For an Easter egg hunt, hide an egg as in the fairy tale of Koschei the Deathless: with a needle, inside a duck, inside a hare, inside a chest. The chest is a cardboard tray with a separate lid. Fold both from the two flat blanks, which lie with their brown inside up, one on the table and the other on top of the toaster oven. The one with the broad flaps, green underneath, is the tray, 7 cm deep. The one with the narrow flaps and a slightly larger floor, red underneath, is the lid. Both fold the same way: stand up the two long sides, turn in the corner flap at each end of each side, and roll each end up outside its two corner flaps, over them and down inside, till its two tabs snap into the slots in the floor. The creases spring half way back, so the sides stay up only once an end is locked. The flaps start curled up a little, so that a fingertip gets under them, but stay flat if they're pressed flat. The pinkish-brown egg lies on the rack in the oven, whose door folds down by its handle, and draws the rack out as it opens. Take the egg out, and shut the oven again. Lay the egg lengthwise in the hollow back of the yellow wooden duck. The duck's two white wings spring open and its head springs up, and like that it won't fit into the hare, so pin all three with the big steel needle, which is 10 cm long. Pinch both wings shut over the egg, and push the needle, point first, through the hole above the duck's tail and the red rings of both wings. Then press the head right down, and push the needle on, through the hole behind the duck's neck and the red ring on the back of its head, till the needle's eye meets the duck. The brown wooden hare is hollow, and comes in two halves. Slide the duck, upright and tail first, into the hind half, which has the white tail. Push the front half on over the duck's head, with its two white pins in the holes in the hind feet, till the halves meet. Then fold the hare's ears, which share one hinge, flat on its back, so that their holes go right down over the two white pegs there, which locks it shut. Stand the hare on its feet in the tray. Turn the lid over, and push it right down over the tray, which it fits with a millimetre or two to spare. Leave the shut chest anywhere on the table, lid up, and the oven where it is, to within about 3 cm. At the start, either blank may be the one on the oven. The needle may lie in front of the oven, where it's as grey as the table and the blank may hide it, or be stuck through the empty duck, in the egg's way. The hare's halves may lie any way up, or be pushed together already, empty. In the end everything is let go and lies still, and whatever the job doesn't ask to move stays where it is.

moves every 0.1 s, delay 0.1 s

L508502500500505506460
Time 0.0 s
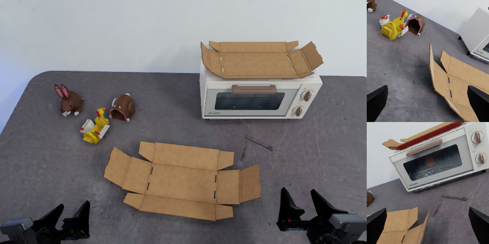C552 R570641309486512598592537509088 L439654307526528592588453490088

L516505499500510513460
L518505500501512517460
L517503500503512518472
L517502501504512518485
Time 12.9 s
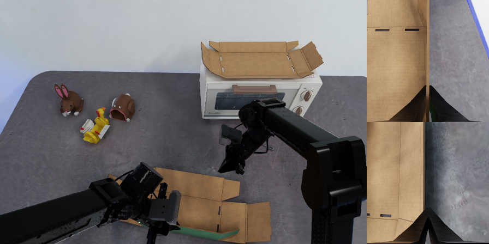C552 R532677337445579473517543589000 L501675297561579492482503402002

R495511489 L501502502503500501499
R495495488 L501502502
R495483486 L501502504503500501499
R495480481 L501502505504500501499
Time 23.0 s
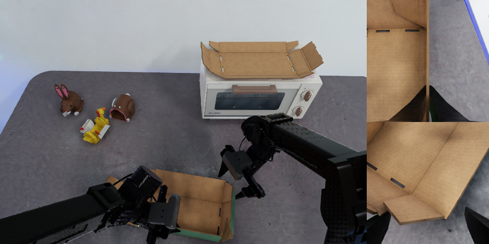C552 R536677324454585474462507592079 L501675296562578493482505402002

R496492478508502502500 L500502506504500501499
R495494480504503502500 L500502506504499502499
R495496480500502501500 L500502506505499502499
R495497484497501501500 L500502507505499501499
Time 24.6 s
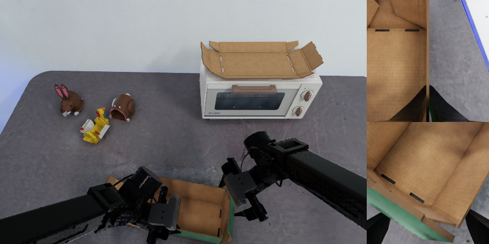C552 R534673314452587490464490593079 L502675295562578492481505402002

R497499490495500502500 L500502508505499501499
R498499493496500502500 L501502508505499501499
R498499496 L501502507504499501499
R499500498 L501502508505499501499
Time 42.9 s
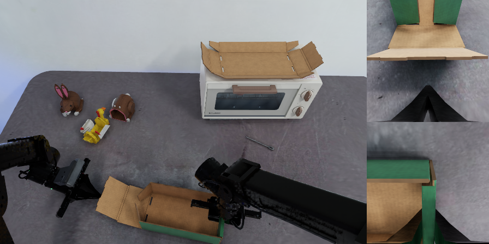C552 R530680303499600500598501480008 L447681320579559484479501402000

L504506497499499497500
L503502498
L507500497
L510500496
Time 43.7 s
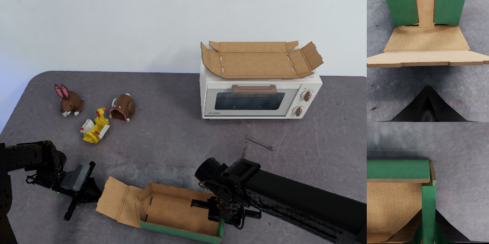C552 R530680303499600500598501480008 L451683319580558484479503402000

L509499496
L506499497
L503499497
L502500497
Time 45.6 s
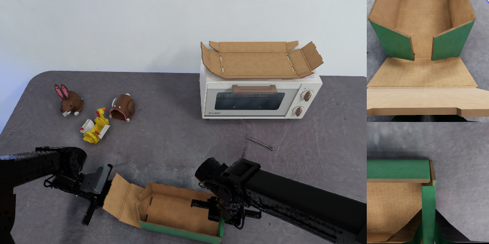C552 R530680303499600500598501480008 L465679315577561484480500402000

L517484499497493518500
L517488499494489517500
L518490500492485514500
L517490501492483512500
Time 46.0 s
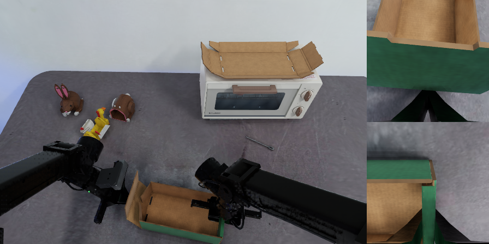C552 R530680303499600500598501480008 L471674314563576486489491401000

L516488502492483511500
L512484503493482510500
L509480504493482509500
L509480504493482509514
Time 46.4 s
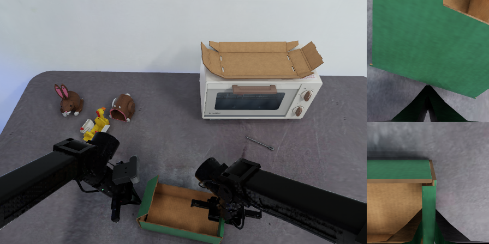C552 R530680303499600500598501480008 L476670313552585488512479403000

L510483504493481509507
L510485503493481508505
L511486503494481507500
L509491506495480508512
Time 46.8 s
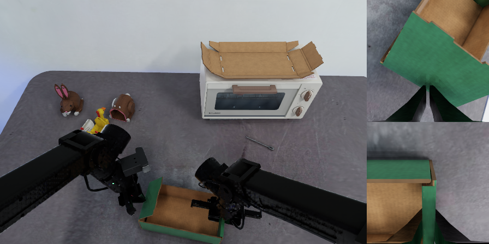C552 R530680303499600500598501480008 L479665313544589490537472411006

L507496507496480509512
L505502508496480510519
L504505509497480510514
L502507509498480509518
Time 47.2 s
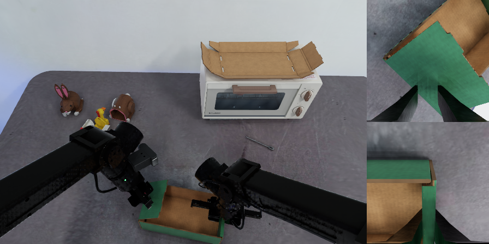C552 R530680303499600500598501480008 L481664313534594491560471426026

L500507508499480509512
L499507508499479509515
L499508507500479509510
L498508506501479509508
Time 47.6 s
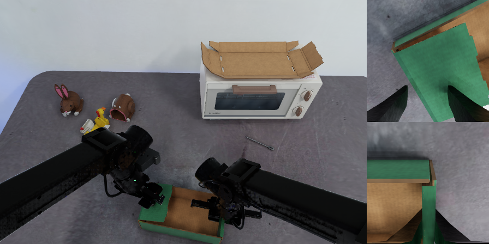C552 R530680303499600500598501480008 L481667313524597493580476445047

L498508506501479509500
L498509505502479509500
L498509504502479510500
L495511506504484512491
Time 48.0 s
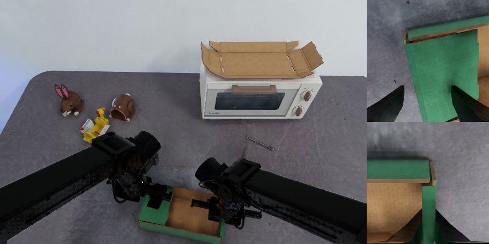C552 R530680303499600500598501480008 L480671312515599494593484468052

L493513507505489514491
L494508508506494511495
L495507509506497506485
L496507509505499504485
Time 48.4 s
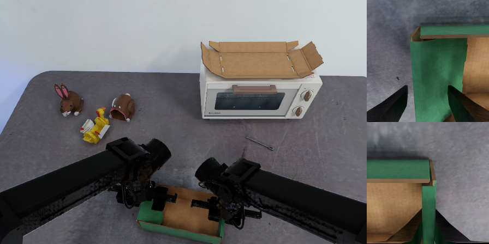C552 R530680303499600500598501480008 L480675312503600497598496479042

L494509509504499504492
L494506509504499504500
L496505509504500502485
L497506509505500502485
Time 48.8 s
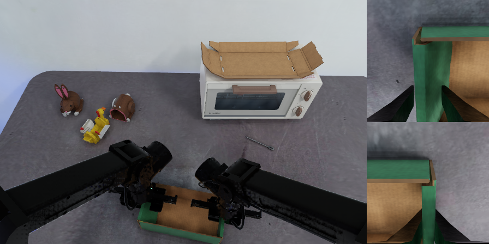C552 R530680303499600500598501479008 L479677312502600496598498479028

L496508508505500502492
L497507508504500502500
L497504509504500502500
L497501509504500502500
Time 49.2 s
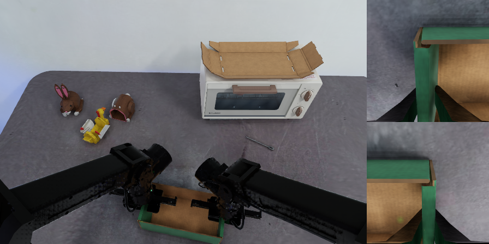C552 R530680303499600500598501479008 L479680312502600497598498479017

L497500508504500502483
L497500509504500502483
L500500508504500500492
L501500507503500500493
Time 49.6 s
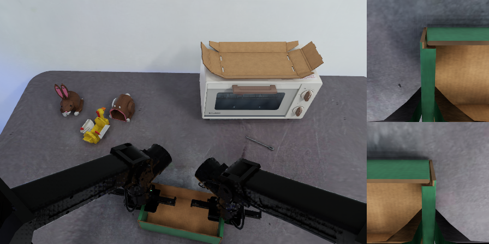C552 R530680303499600500598501479008 L478680312500600497598500480008

L501500507503500500493
L501500506503500500493
L500500506503500500493
L501500506503500500493
L501500506503500500493
L500500506503500500493
L500500506
L500500505
L500500504
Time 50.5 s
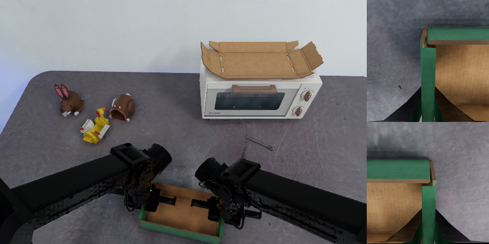C552 R530680303499600500598501479008 L478680313500600498598500479008

L500500504
L500500504
L500500504
L500500504
L500500504
L500500504
L500500504
L500500504
L500500503
R500500500500499500526 L500500504
R500500500500499500526 L500500504
R500499501501501499519
R500498502 L499500493497500501493
R500498502 L499500492496500501493
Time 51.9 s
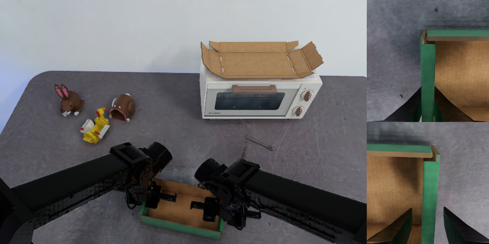C552 R530680303499600499598501482033 L479680316500600503598500479008

R501499502 L498500492497500501493
L499500493497500500493
R500485501 L499500493497500500493
R500470500 L499500493
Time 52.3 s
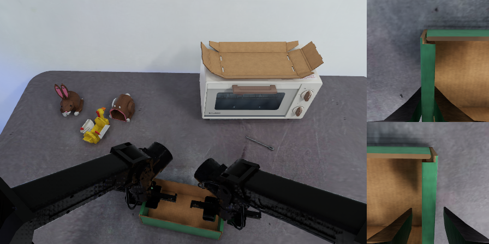C552 R530679303500600500598500480033 L479680316500600503598501480008

R501470499 L499500494
R503471497 L500500496
R502468497 L500500497
R501471498 L500501498
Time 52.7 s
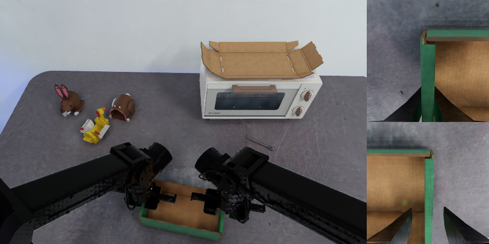C552 R530667304499600501598501480033 L478680315499600502598501480008

R509477507
R517479517
R521478522
R514486513
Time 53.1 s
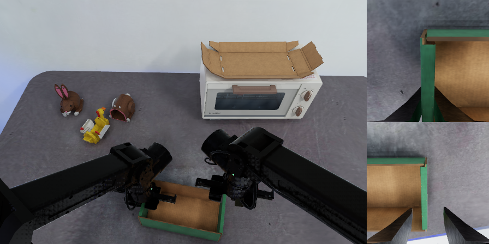C552 R533657308499600502598501478033 L478680314499600501598501480008

R510493510499493502484 L495486498499498500493
R508495513500489505484 L490472496499495500493
R508494516501487507490 L488464499501494500493
R506494515502487508500 L480474501503490499493
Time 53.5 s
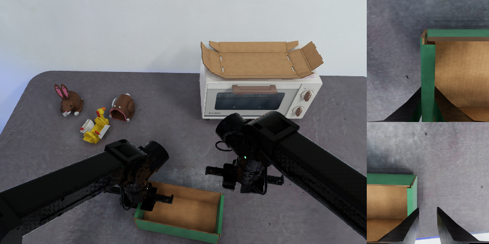C552 R538653314497600501599504485018 L476674312499600497598501482008

R506494515503487508500 L469487498503487500493
R505493516504487508500 L464493496502485500493
R502495512503490506500 L477495500503490500493
R502495511503490505500 L478496501503490499493
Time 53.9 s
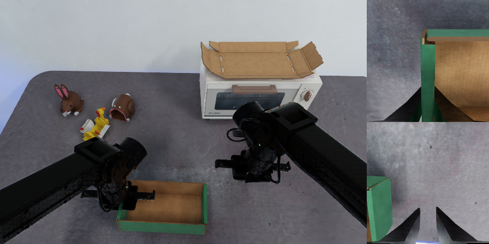C552 R541651319489599503599512499017 L464669308498600497600502496008

R504495513504489506500 L471497499503488500493
R505494516505487507500 L465497499503486500493
R502496512504490505500 L477497501504491500493
R502495512505490505500 L476497500504491500493
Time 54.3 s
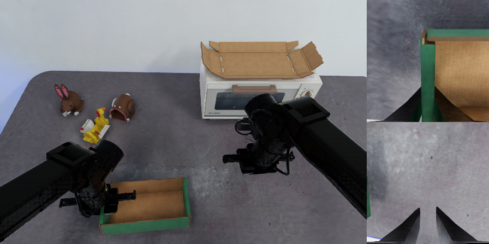C552 R544649323483598506598516511017 L453669306498600496599502510008

R503494514505489506500 L470497499504488500493
R505493517506488506500 L464497499503487500493
R502496512505491505500 L476497501503492500493
R502495512506491505500 L476497500503492500493
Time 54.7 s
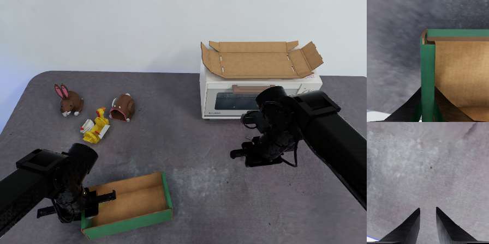C552 R547647328478597509595519523017 L442669303498600496597502525008

R502494514507489506500 L469497498503489500493
R504493517508488506500 L463497497503487501493
R501495513506490505500 L475497500503492501493
R501495512506490504500 L474497500503492500493
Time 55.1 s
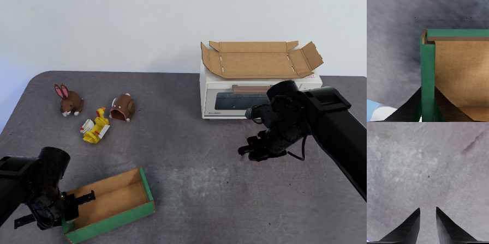C552 R549646332473595513591522535017 L431669300499600496592503539008

R502494514507489505500 L467497498503490500493
R504493517509489505500 L462497496503488501493
R502495512507491504500 L475497499503493501493
R501494512507491504500 L474497499503493502493
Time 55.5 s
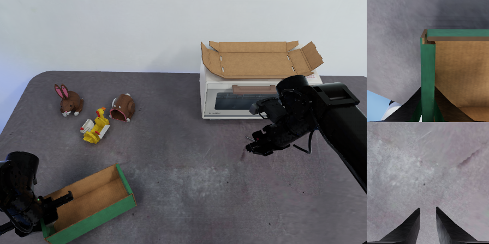C552 R551644337468593516586521546017 L419669297500600495586502551008

R502493514508490504500 L467497497503490502493
R504493517510489504500 L460497496503488502493
R502495513507491504500 L471497499503492502493
R501494512508491504500 L471497499503493502493
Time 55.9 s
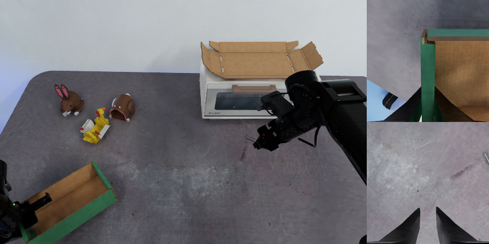C552 R554642341464591520581519556017 L408669293501600495578502563008

R502493513509490504500 L465496499503490502493
R504492516511489504500 L458495498504488503493
R501494513508491503500 L470496500504493503493
R501494512508491503500 L470496500503493503493
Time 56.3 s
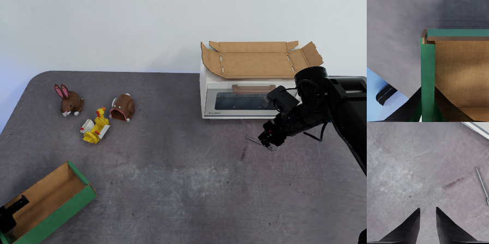C552 R556640345460588525574515565017 L397669290502600495569502573008

R502493514509490503500 L463496498503490503493
R504492516511489503500 L457496496503487503493
R501494512509492502500 L469496499503492504493
R501494512509492502500 L468497499503492504493
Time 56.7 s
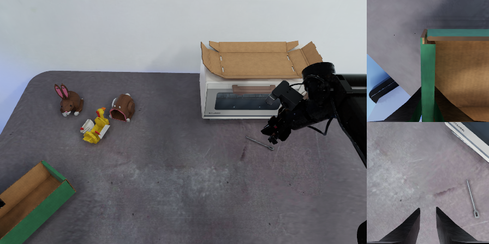C552 R558639349457586529567509573017 L386669288503600496558501581008

R502493514510490502500 L462497497502490504493
R504492516511489502500 L456498494502488504493
R501494511509492502500 L468497497502492504493
R501494512510492502500 L475510499502494504493
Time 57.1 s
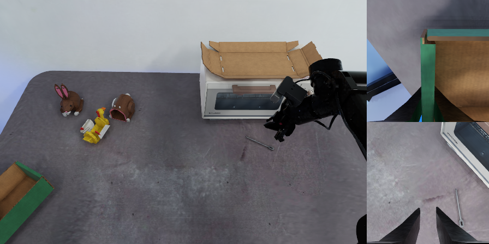C552 R561637353455583533560501580017 L375669285504600497547501588008

R503492515511490502500 L477523500502494503493
R504492516512490501500 L476528500502493504493
R505491517514488500500 L482517502502495505493
R506489520517486500500 L487508503503497505493
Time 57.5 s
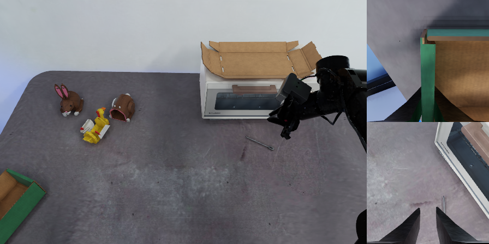C552 R563635358452579538552491585017 L370678283505600497541501591008

R507489522519486499500 L490505503502499504493
R507489522519486498500 L489507503501499504493
R507488523519486498500 L489506503501499505493
R508489522519486497500 L489503503501499505493
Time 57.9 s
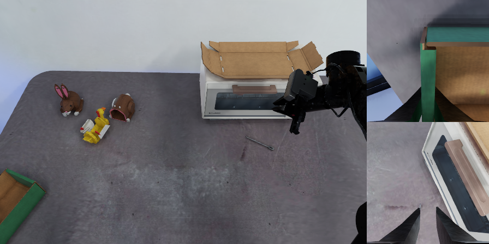C552 R567632365449573546538471588017 L370680284505600498540500592008

R507489521519486496500 L488502503501499505493
R507489521519487496500 L489503503501499505493
R507489521519487495500 L489502503501499505493
R507489521519488495500 L488502503501499505493
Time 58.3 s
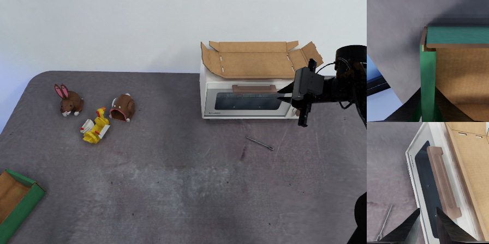C552 R571629373447566553523450584017 L370680284505600498540500592008

R506490519519489495500 L489502503501499505493
R504492517517490495500 L489502503501499505493
R503493514513491496500 L489502503501499505493
R500496512509493498500 L489503503501499505493
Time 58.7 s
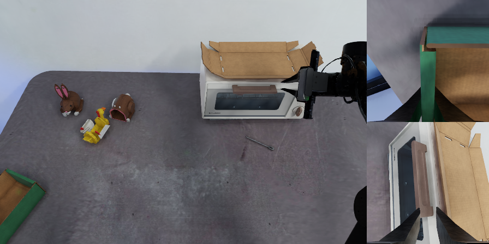C552 R574626380446559560509433574017 L370680284505600498540500592008

R498498510507495499500 L489503503501499505493
R497499509507496499500 L489502503501499505493
R496499509506496499500 L488502503501499505493
R495500510506495499500 L489502503501499505493
